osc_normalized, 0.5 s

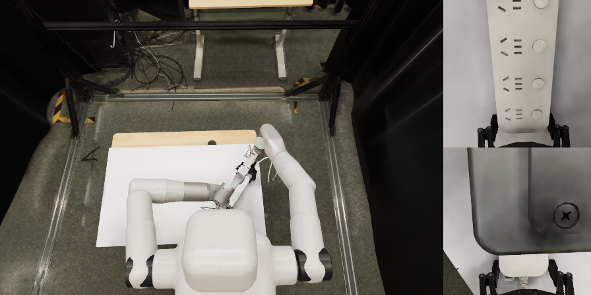R 415 -120 47, -39 30 -87, 60 80 1, 70. L 263 -8 43, 1 -2 -100, -58 -81 1, 70. Camera 12 14 1368, 39 -2 -92, -3 -100 0

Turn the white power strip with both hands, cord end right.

[-0.041, 0.029, -0.015, -0.004, 0.001, 0.003, -1.00, 0.050, -0.040, -0.005, 0.000, 0.000, 0.000, -1.00]
